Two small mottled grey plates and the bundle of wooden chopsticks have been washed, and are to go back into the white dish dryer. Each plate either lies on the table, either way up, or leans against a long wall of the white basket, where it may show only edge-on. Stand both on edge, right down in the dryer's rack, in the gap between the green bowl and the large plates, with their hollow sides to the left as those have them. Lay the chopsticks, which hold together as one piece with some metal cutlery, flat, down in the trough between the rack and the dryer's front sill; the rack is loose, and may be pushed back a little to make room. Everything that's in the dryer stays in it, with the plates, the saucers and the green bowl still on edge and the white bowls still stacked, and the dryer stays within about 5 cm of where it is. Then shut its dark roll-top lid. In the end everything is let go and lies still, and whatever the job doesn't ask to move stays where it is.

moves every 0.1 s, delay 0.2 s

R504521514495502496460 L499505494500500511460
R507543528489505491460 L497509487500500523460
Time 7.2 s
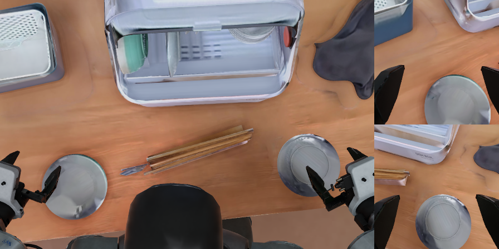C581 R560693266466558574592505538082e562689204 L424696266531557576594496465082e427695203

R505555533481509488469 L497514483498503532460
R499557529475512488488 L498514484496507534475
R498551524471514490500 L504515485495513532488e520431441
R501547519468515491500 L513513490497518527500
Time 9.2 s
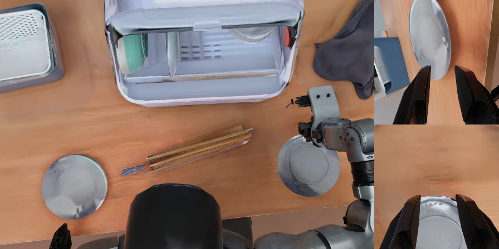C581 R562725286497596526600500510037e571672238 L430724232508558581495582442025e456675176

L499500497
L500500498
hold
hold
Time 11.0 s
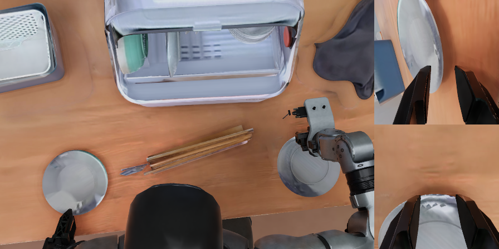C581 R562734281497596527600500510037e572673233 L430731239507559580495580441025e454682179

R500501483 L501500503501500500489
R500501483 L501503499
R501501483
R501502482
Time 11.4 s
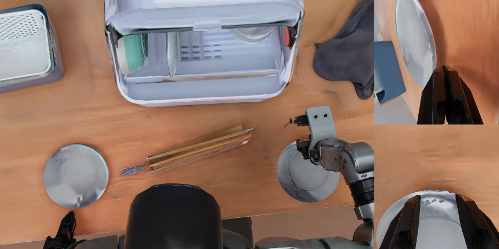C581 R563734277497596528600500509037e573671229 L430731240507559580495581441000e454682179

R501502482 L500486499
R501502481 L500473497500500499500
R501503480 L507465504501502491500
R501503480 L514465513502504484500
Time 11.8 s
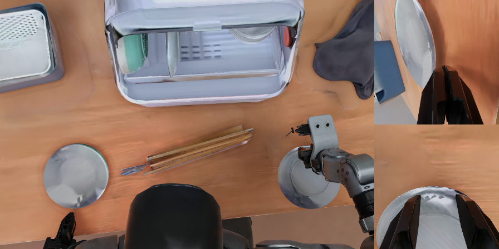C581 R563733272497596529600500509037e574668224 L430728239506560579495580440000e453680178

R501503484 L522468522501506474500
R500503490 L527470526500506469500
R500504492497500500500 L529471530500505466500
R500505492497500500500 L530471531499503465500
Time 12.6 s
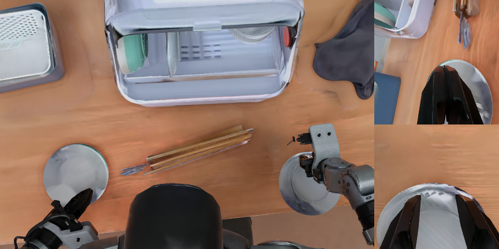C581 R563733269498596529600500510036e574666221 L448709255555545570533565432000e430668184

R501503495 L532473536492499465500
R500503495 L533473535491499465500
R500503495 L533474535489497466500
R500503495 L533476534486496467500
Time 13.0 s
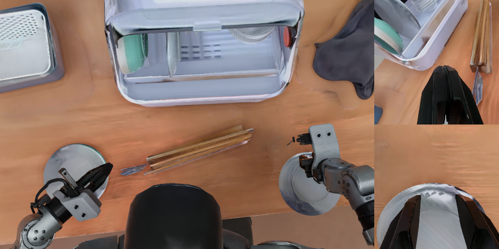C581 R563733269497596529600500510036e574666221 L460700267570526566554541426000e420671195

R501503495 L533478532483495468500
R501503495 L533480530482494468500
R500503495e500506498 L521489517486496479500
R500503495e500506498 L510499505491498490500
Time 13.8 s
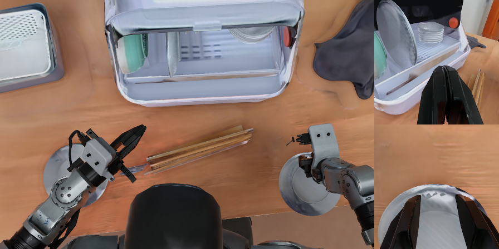C581 R563733269497596529600500510036e574667221 L474690281572509568569494428000e414679212

R501503496 L501497500
R501502496 L501498500
R501503495 L500498501
R501503495
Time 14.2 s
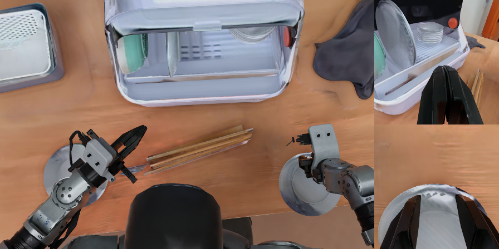C581 R563733269497596529600500510036e574667221 L475690281573509568569494428000e414679212

R501502496
R501502496
R501502496
R501502496
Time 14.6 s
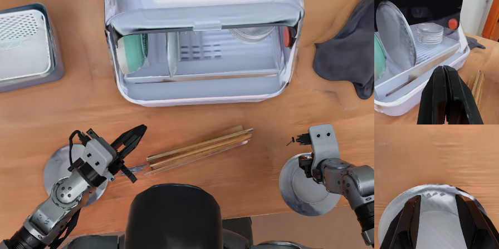C581 R563733269497596529600500510036e574667220 L475690281573508568569494428000e414678210

R502502492 L487511493503500511524
R503502487 L475523486506501522524
R503502485 L467528480509500531516
R503502485 L467526478511500533500
R503502484 L470526472509500534500
R503502483 L472527468507501534500
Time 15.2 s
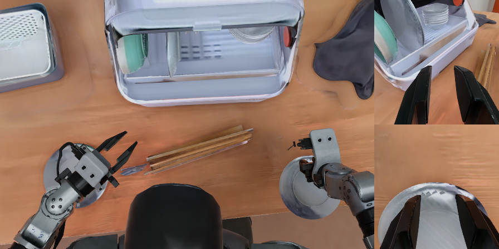C581 R563733266496595530600501509036e574666218 L464699275567525570568518429023e417673202

R503503483 L474527463506501534500
R504503482 L474527460505502534500
R503503486 L474527457504503534500
R503503490497500499500 L473526457503505534500
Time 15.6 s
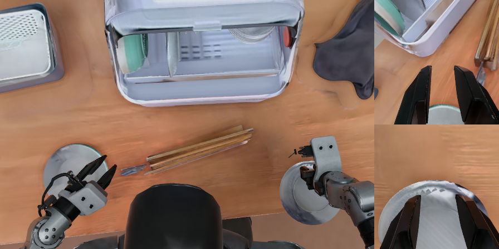C581 R563733262496595531600501510036e574664214 L453709263552543574556549433023e424667189

R502504492497500499500 L471526458503506533500
R502504492497500499500 L469525459503508532500
R502504492497500499500 L466525461503509531500
R502504492497500499500 L464525462502509531500
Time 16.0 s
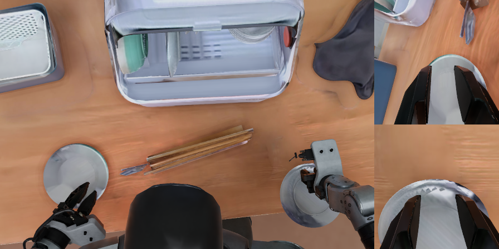C581 R564733261496595531599501510036e574664213 L441716250535553577529572437023e434665181

R502504492497500499500 L462524465503510530500
R502504492497500499500 L461523465504510530500
R502504492497500499500 L475517474501507519500
R502504492497501499500 L488511481497503509500
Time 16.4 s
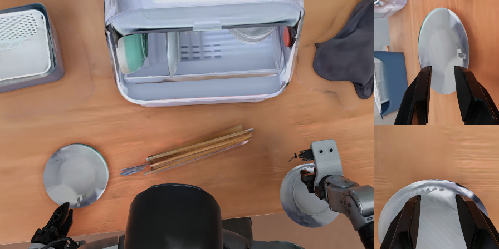C581 R563733261496595531599501511036e574664213 L430722243525556579498582443023e438669179

R502504492497501499500 L497504490497500502500
R502504492497501500500 L499502493
R503504492497500500500 L499502494
R502504492497500499500 L499502494
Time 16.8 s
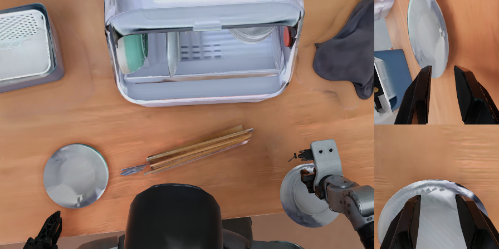C581 R563733261496595531599500511036e574664213 L425725239521557579485582445023e439671179

R503504493497501499500 L499502495
R502504492496501499500 L499502496
R502504492496501499500 L500501498
R502504492497501499500
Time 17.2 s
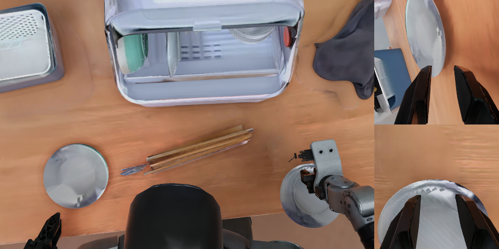C581 R563733261496595531599500511036e574664213 L425726238521558578485581444023e439671179

R502504492497501500500
R502503493497500500500
R502504493497500500500
R503504492497501499500
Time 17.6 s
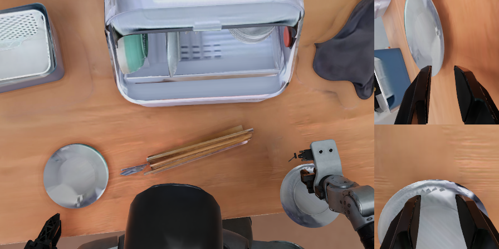C581 R563733261496595531599500511036e574664213 L425726237520559578485581443023e439671179

R503504493497501499500
R502503493497501499500
R502499494497500499500 L503506504
R501495495497500499500 L506512507
R501489496 L506512512
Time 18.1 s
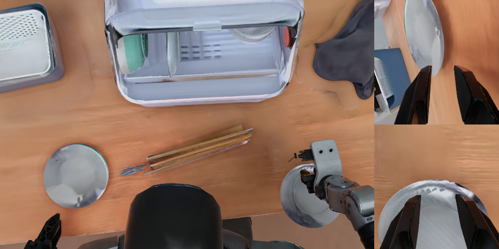C581 R564733261496595530599501511036e574663213 L425726237521559578485581443023e439672179

R500483501 L504510513
R500476507 L503507515
R500471511505500500500 L503505516
R499479511505500500500 L503502517
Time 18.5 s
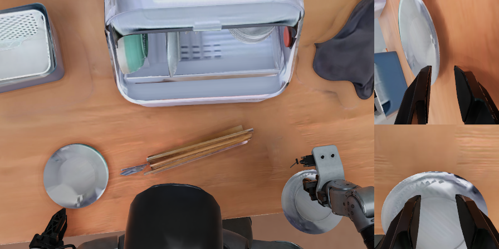C581 R564730256497597522599501510036e574661212 L427731241520560577485580442023e439675180

R498487512505500501500 L503501517
R499493510504500501500 L503499512
R499495509504500500500 L502499507
R500496509504500500500 L501499504
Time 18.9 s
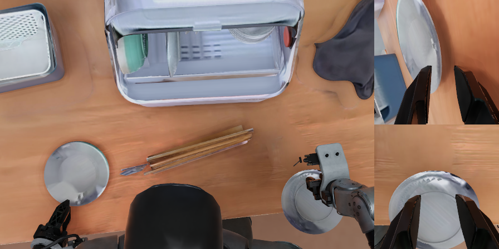C581 R564725257497597523599500510036e574659211 L428731245520560578485580442023e439677181

R500496508503500500500 L501499504
R500496507503500500500 L500499504
R500498505 L501499504
R500499503 L500499503
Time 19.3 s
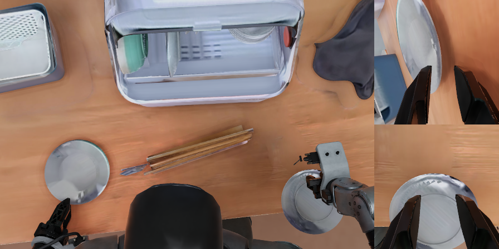C581 R564725258497597525599500511036e574659212 L428731245520560578485580442023e439678181

hold
hold
hold
hold
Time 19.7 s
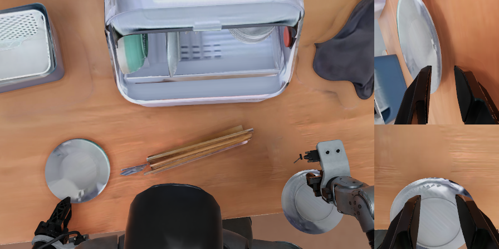C581 R564724259497596526599500511036e574659212 L429731246521559578485581443023e438678181

L500499502
L501499503
L501499505
L502499506
L502499506
L502499505
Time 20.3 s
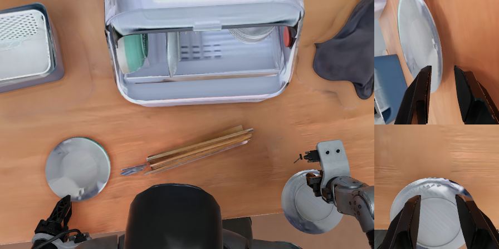C581 R564724259497596526599500510036e574659212 L429731247521559578485581443023e438679181

L502500503
hold
hold
hold
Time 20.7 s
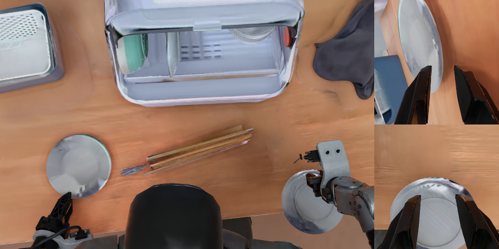C581 R564724259497596526599500510036e574659212 L429731249521559578485581443023e438679182

hold
L500498500
L500496500
L500496502
L500497503
L499498503
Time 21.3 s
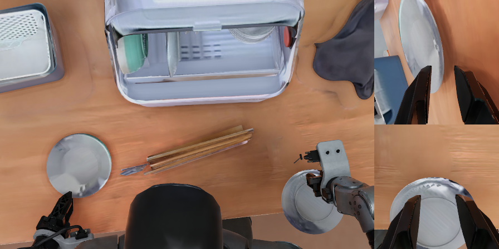C581 R564724259497596526599500510036e574659212 L430730249521559578485581443023e438679182

L500499504
L500499505
L500499505
L500499503
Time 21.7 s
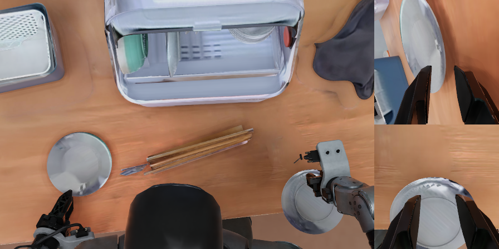C581 R564724259497596526599500510036e574659212 L430730250521559578485581443023e438679182

L501499501
hold
hold
hold
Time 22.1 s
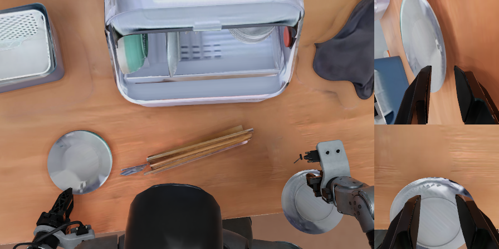C581 R564724259497596526599500510036e574659211 L430730251521559578485581443023e438679182

hold
R508496492505493493500 L497495491
R517492483510486486500 L494489482500501500500
R523487480515480479500 L484485481501511501500
R525482486518478476500 L476483487502521502500
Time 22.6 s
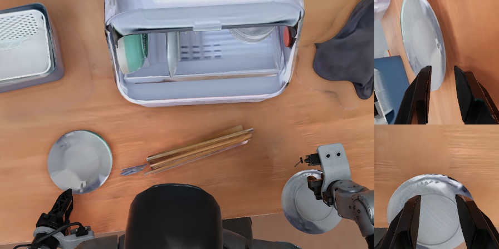C581 R566725253500596528599495515036e571659205 L429729248521559578485581443023e435677183

R521482484519477475500 L470489494500528503500
R517483482520477475500 L469493498498529504500
R507489472518479475500 L471499506497529503500
R498494463517481474500 L474504508495529502500
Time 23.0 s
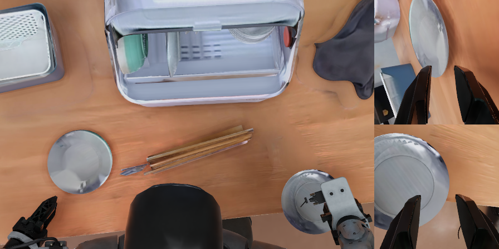C581 R576721243520586546588463530036e559655186 L421723248544557569466582454023e423671192

R484503458515486473500 L479510511495529499500
R472511457515489474500 L483515511494529498500
R465518467515490475500 L487514500494518500500
R464521475515489476500 L490513484490507502500
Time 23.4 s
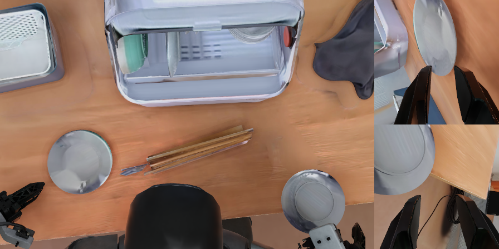C581 R575720228541564565563429531036e542654175 L416722259569554549453584474023e412671212

R466521487515487478500 L494509483492501501500
R470520490514486480500 L495502496498500502500
R475518495515485480500 L495500499e499491506
R477517496515485480500 L496499500e498490507
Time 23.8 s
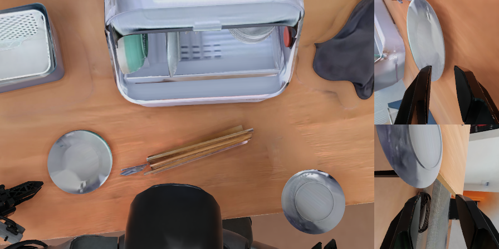C581 R566726224547535581533408520036e534667174 L414726255571557541451582471023e411672221

R479517497515486480500 L498499502
R480517496515486480500 L498501499
R486512494508491488500 L498500500
R491506491501495495500
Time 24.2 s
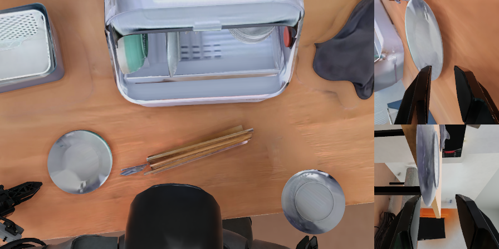C581 R561731227537502593504400501036e535681178 L414726254570558541450581470023e411671222

R495501492
R495501495
R496501496
R496501497
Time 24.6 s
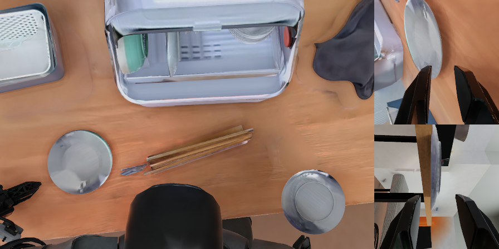C581 R559733226534499594499400499036e536687181 L413726255570559541450581470023e411670222

R497500498
R498500498
hold
hold
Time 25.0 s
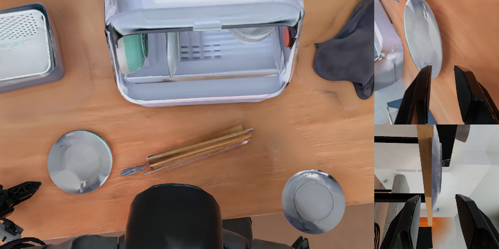C581 R558733225533500594500400500036e536686181 L413726255570559541449581470023e411670222

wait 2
R503500507 L503505504
R505500515 L506511508
R506500519 L510512508
R507499519 L511512504
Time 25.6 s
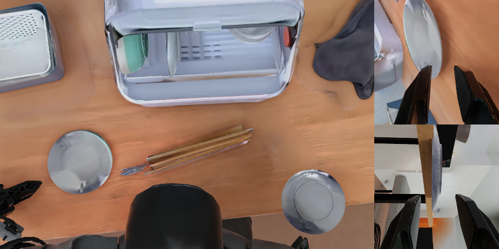C581 R558733227532501595500400501036e536686181 L415727257570558542449582472023e411671222

R507499518 L512509505
R507499518 L513505508e500498503
R505499513 L513503508e499496503
R503499507 L513502508
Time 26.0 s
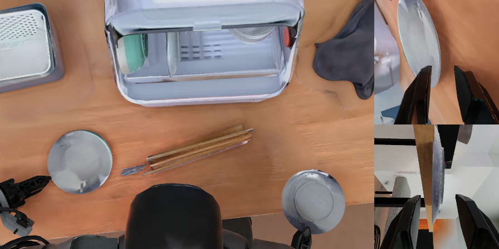C581 R560733233532501595500400501036e537687182 L418731258570559540449580470023e411673223

R502499503 L509502506
R502499503 L504500503
R502499503
R502499503
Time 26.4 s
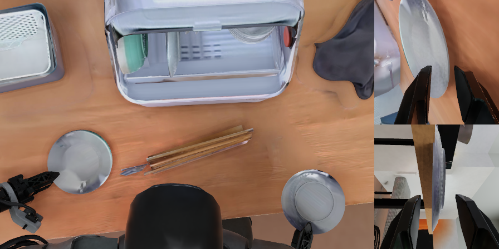C581 R561733234533501595500400501036e537687182 L421731260570559540449581470023e411672223

R502499502
R501499501
hold
hold
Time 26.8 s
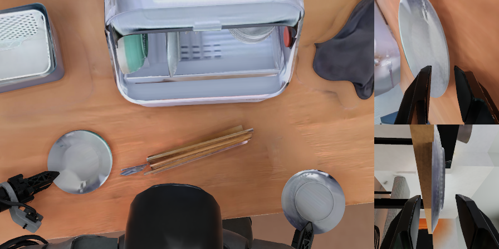C581 R561733234533500594500400500036e537687182 L421731260570559541449581470023e411672223

hold
R500500500500500500464 L500500500499500500477
R500500501500500500464 L500500500499500500477
R500500500500500500479 L500501499500500500490
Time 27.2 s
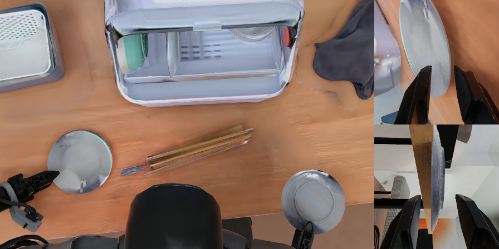C581 R561733234533500594500400500021e537687182 L421731260570559541449581470011e411672223

R500500500500500500488 L500501499500500500491
R500500500500500500488 L500500500500500500491
R500500500500500500488 L501500500500500500491
hold
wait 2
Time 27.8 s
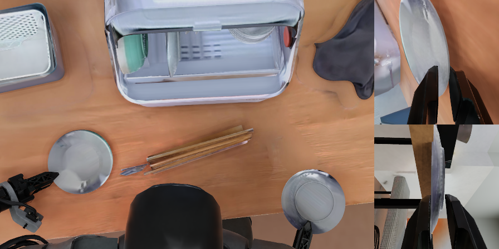C581 R561733234533500594500400500013e537687182 L422731260570559541449581470010e411672223

hold
L498489499
L497478498
L503471503500498495491
L511469511501496490491
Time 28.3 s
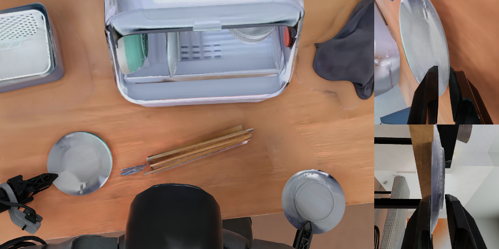C581 R561733234533500594500400500013e537687182 L420729258568563538447578467010e411669223

L522472514498492483491
L529475514495490478491
L535476515493489474491
L536477514491489474491
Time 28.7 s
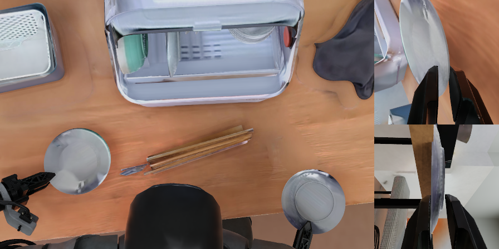C581 R561733234533500594500400500013e537687182 L426720261574553541462584461010e411663224

L537477511489490473491
L537476511490490472491
L536474512490491471491
L535474511489492471491
